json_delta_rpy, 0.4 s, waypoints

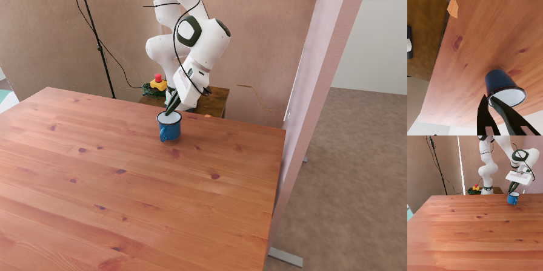R 394 112 96, 29 -51 -81, 87 49 0, 9. Camera 1055 422 567, -75 -20 -63, -25 97 0

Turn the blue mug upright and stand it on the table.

{"arm": {"position": {"x": -0.3, "y": -0.1, "z": -8.0}, "rotation": {"roll": -0.1, "pitch": 0.1, "yaw": 0.0}, "grip": 0.00}}
